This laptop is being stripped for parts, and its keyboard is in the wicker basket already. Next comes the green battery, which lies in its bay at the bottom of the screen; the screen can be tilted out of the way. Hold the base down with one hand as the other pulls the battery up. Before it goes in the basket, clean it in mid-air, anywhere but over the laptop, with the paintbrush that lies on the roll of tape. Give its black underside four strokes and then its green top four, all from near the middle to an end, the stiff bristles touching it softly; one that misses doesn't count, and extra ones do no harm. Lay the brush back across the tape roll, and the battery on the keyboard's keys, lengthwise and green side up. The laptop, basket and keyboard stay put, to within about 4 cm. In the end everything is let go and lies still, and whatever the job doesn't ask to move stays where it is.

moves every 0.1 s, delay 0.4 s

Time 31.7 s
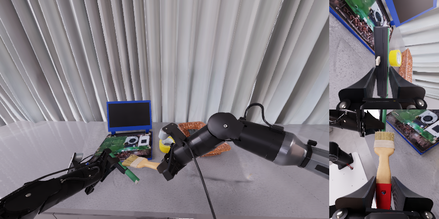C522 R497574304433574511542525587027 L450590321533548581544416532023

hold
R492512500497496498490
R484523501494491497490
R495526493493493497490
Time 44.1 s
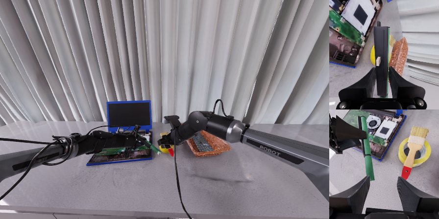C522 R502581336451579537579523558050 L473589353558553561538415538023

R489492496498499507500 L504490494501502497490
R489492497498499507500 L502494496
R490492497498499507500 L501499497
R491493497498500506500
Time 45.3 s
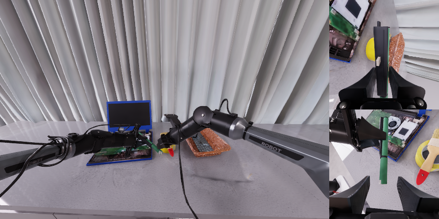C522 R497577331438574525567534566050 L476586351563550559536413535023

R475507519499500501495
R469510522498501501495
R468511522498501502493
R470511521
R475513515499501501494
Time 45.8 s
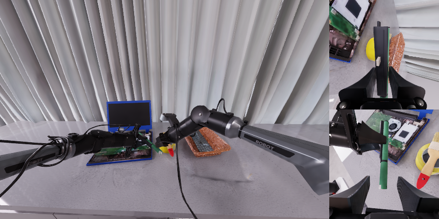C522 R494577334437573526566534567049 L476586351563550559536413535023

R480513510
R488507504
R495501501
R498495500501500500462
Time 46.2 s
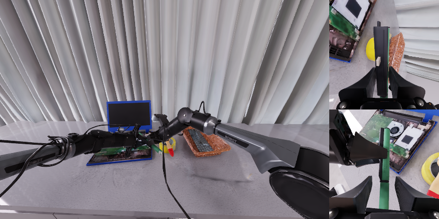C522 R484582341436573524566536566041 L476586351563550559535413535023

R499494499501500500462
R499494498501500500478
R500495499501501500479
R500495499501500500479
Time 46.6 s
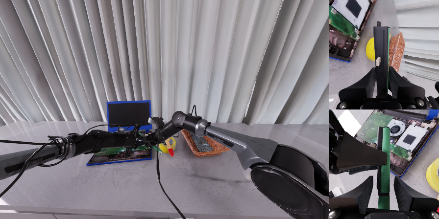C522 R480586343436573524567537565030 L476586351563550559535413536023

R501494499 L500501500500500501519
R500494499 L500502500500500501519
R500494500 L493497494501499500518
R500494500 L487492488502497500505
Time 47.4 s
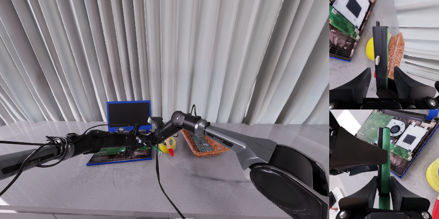C522 R480586343437574524567537564022 L475585350563550560535413535043

R573490539509520494490 L453512476499486501500
R577492540509520493490 L463512483499488501500
R577496539509520492490 L478511491498493500500
R577500539509519492490 L489511497497496500500
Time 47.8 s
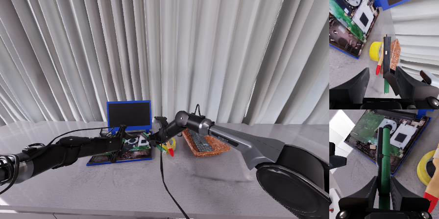C522 R488587347441575529573534560022 L462580340556546569530411535048

R577502539509519491490 L495511501497499501500
R577504539508519491490 L497511501497499501500
R578506539508518491490 L498511501497499501500
R578509539507517490490 L498511501497500501500
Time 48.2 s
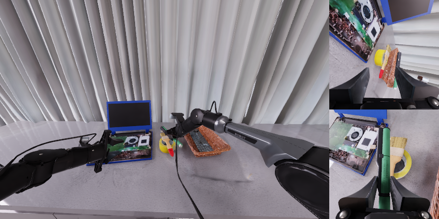C522 R512587359456577545586524544022 L451580334547545576526410536048

R576515539506516489490 L498510502
R575518539505516489490 L498508502
R563512534505512490490 L499507502
R551506529506509492490 L499504501
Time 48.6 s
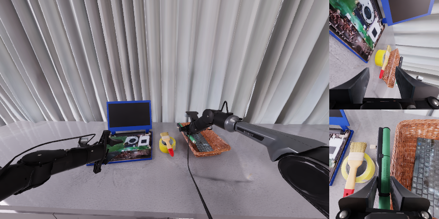C522 R537589370473578557595514526022 L450580333547545576526411537048

R531498519506505494490 L500502501
R517493513506502495490
R509490509505500496490
R507489508505500497490
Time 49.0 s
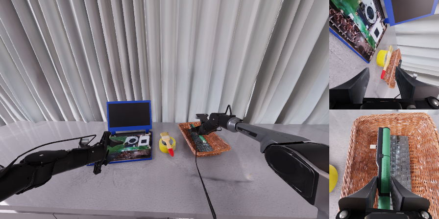C522 R558598380490580560599505510022 L450582333546546575526411539048

R506489507505500497490
R506490506505500497490
R506492505504500497490
R504493504503500498490
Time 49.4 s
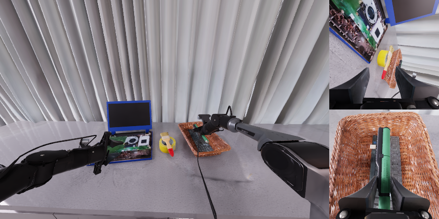C522 R562599382493579560600503507022 L450582334546547575526412539048

R503494502
R501496501
R500498500
R500498500
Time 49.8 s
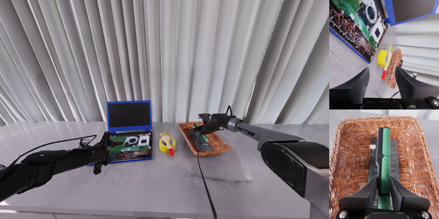C522 R563598383495578562600501507022 L450582334546547575526412539048

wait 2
R500512502
R499525504499499498490
R499538504
R499549503497500497490
R498545501496500498490
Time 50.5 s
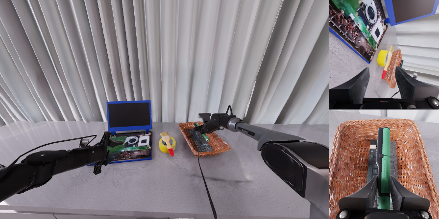C522 R564597384496577563600500507022 L450582334546547575526412539048

R497535499497499499490
R496521498
R496512498
R496509498499499500519
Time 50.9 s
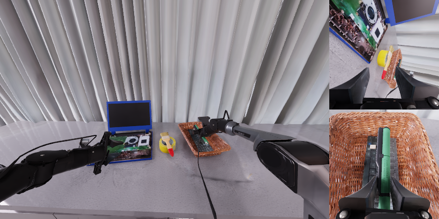C522 R565606386497577564600498506022 L450582334546547575526412539048

R496509497498499500519
R496509497498499500515
R496511495496499500500
R498511495496499500500
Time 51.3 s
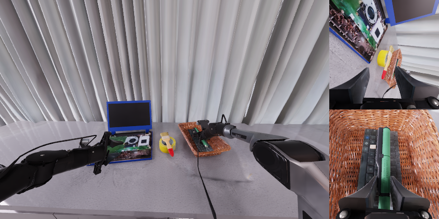C522 R565610386498577564600498506024 L450582334546547575526412539048

R498510495497499499500
R499510495497500500500
R500495492499500500500
R501479490502500500500
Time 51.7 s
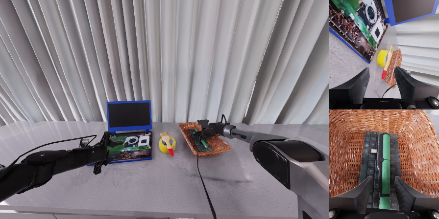C522 R565610387498576565600497507040 L450582334546547575526412539048

R501453485508500501508
R501430482513500501508
R501431483514500501506
R500442486512500501500
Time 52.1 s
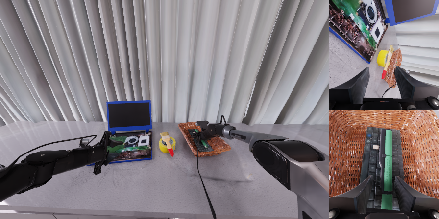C522 R564611385497577564600497508040 L450582334546547575526412539048

R500467491507500501500
R500486496
R500496499
hold
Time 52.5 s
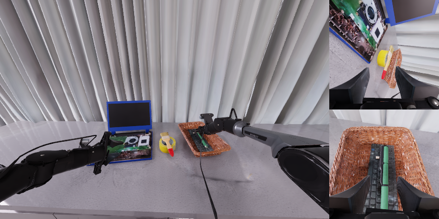C522 R564592380496569573600497507049 L450582334546547575526412539048

R500497500
R500497500
R500498500
R500498500
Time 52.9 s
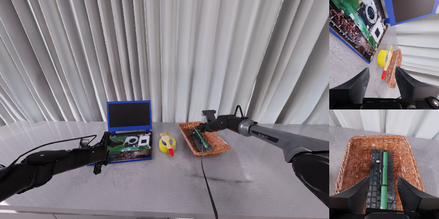C522 R564587379496566575600497507050 L450582334546547575526412539048

hold
hold
hold
hold
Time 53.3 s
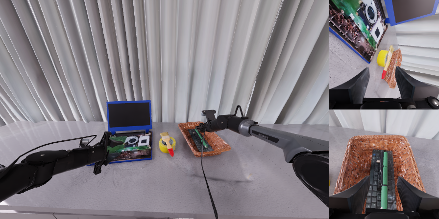C522 R564586379496566575600498507050 L450582334546547575526412539048

hold
hold
hold
hold
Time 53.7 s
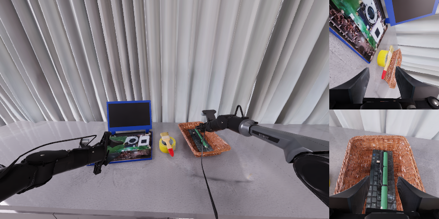C522 R564586378496566575600498507050 L450582334546547575526412539048

hold
hold
hold
hold
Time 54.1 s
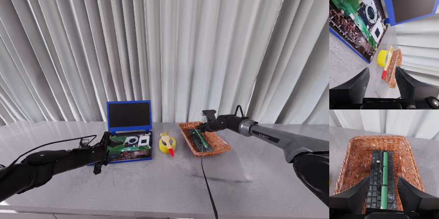C522 R564586378496566575600498507050 L450582334546547575526412539048

hold
hold
hold
hold
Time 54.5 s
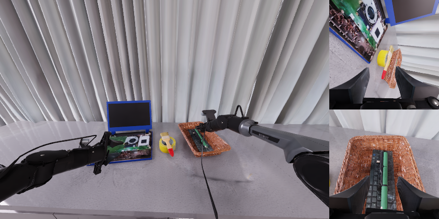C522 R564586378496566575600498507050 L450582334546547575526412539048

done
